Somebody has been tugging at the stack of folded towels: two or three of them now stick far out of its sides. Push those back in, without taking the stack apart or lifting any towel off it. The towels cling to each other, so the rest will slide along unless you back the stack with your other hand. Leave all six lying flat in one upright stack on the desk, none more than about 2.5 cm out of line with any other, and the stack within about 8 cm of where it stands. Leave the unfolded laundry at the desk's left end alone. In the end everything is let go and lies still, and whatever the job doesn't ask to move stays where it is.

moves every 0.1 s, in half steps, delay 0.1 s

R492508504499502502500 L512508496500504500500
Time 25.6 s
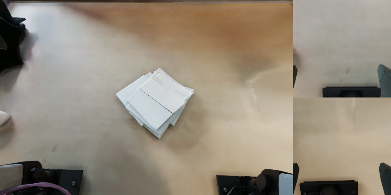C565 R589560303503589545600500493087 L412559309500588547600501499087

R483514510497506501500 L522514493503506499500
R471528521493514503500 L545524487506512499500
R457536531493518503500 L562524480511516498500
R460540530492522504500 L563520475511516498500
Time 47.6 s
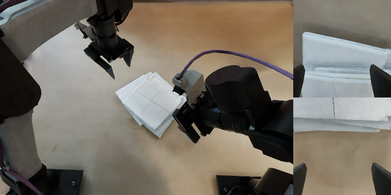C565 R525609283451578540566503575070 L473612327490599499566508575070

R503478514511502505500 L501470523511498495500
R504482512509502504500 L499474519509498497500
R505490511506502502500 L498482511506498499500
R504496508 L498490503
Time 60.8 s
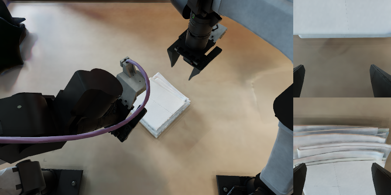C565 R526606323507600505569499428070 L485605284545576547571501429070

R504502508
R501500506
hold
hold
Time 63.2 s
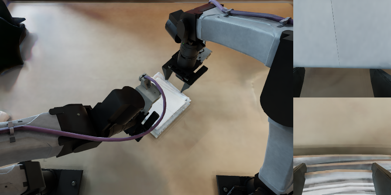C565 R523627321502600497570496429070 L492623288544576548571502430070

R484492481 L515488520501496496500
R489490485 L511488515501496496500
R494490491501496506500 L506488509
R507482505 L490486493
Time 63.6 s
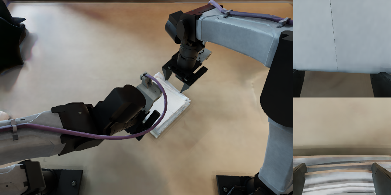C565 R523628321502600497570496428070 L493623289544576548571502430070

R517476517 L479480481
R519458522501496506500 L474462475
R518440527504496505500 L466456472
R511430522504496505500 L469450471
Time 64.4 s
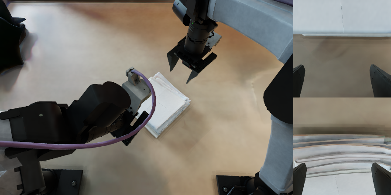C565 R526612324502600497570497429070 L486610283544576548572502430070

R503464514502496504500 L495448487
R503488507 L496470492
R501498506 L497482493
R503504502 L499488494
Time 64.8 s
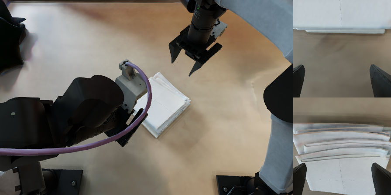C565 R526605326500600500570499429070 L485603282544575548572502431070

R503504502 L499490494
R503504502 L499488494
R503504502 L499488494
R502504501 L499490497
L500492500
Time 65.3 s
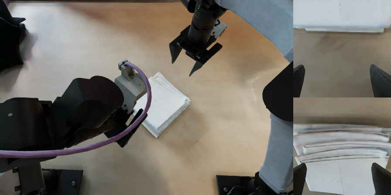C565 R527606326500600499571499429070 L485602281544575549573501431070

hold
hold
hold
hold
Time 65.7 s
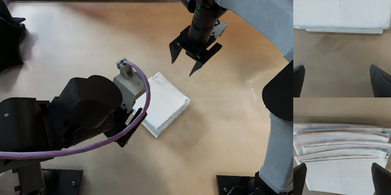C565 R527606326500600498571499430070 L485602281544575549573501432070

R498514499 L505516503
R497530498 L509530508
R497556491 L514560515
R497576483 L510596517497500508500
R496564481 L498606511493500514500
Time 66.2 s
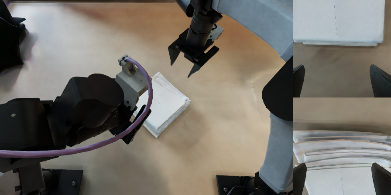C565 R526612327499600499571500430070 L489602284549570551573499432070

R495550479 L493600510493502514500
R494544481 L498584513495502511500
R494536481 L493574510495502511500
R490522476 L492566509494502513500
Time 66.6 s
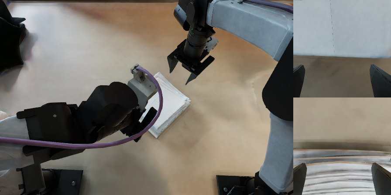C565 R527621326500600498571498430070 L493612286548571551574500432070

R481514475 L494554513495502511500
R483508476 L493546510496504509500
R478500475 L493536507494504508500
R480494476 L494526508495504507500
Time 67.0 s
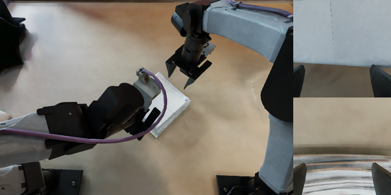C565 R526624324501600496571497430070 L494617288546573551574501432070

R478492475 L496526509495502507500
R480490476 L498522511497502505500
R481488478 L500516510
R481486478 L500512510
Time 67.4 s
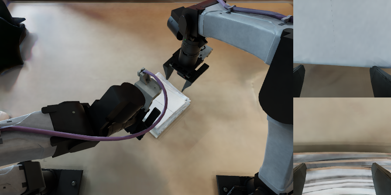C565 R523626322501600495571496430070 L493619288545574550574501432070

R484482481506502502500 L502512508
R484478484506502502500 L499514509
R486478485506502502500 L499514509
R486478485507502505500 L499512509
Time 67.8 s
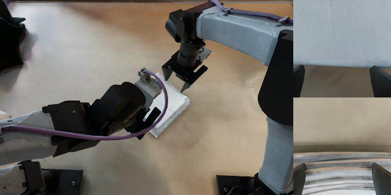C565 R523627321502600495571495430070 L494619289545574550574501432070

R486478485507502505500 L499510504
R487478486505500503500 L501506503
R487476486505500503500
R489480488
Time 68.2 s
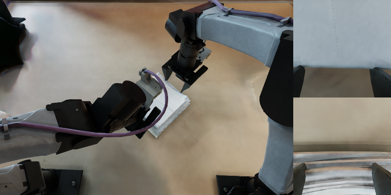C565 R522626320502600496571496429070 L493620289545575549573501432070

R492488490
R498498496
hold
hold
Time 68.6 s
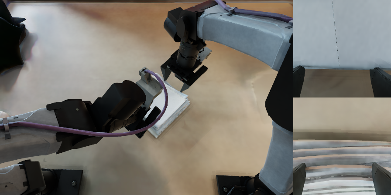C565 R521624319501600498571498429070 L493620290545575549573501431070

hold
hold
hold
hold
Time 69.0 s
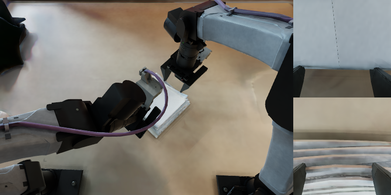C565 R521624319501600498571498429070 L493620290545575549573501431070

hold
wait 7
R504500505 L497500498
R510500510 L495500494
R521494522 L482496480
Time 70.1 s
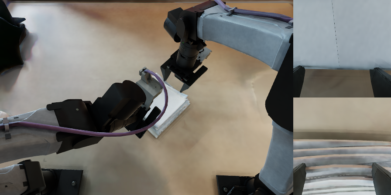C565 R521624319501600498571498429070 L493620290545575549573501431070

R529490532 L470490470
R530474538 L463474465
R528464536 L463464465
R520456528 L473454469
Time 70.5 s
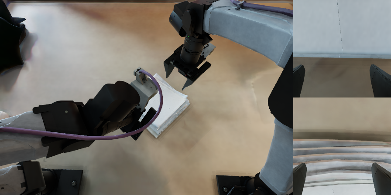C565 R524620322498600498571500429070 L490617287545575549573501432070

R516452526 L478444472
R515452525 L487432477
R516456523 L494420481505500493500
R514472522 L496432485505500493500
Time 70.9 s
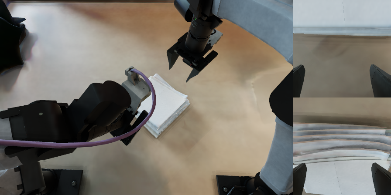C565 R525609323498600498571501430070 L485610283543577547573502431070

R512486521 L496448488505500493500
R512502518 L498470489
R511512515497500493500 L498480492
R513516514497500493500 L498486492
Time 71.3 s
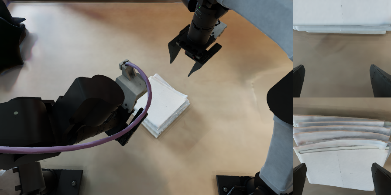C565 R525604325497600499571502430070 L485604282544576548573501431070

R512516511497500493500 L498486492
R512514511497500493500 L498486492
R514514512497500493500 L498486492
R512514511 L501486496
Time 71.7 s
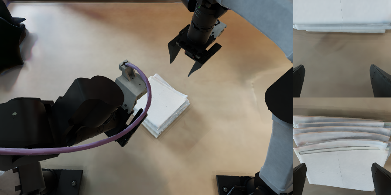C565 R525604325498600499571501430070 L485604282544576548573501431070

R510508507 L501492498
R507502505
R503498502
hold
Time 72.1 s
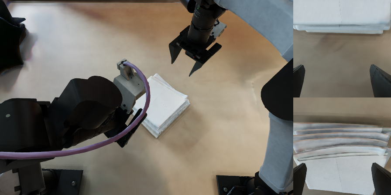C565 R526606326500600498571499430070 L485602281545575549573501431070

hold
hold
hold
hold
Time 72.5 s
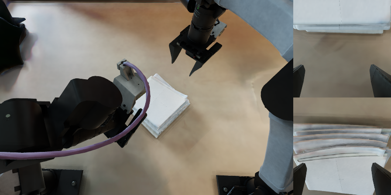C565 R527606326500600498571499430070 L485602281545575549573501431070

hold
hold
hold
hold
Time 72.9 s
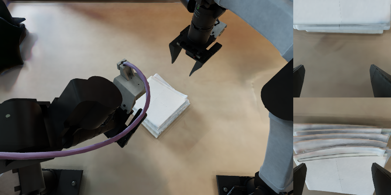C565 R527606326500600498571499430070 L485602281545575549573501431070

hold
hold
hold
hold
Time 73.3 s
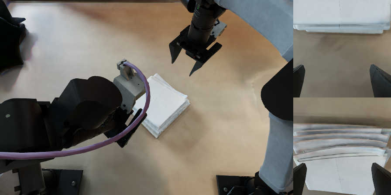C565 R527606326500600498571499430070 L485602281545575549573501431070

hold
hold
hold
hold
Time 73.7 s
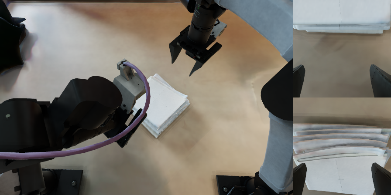C565 R527606326500600498571499430070 L485602281545575549573501431070

done
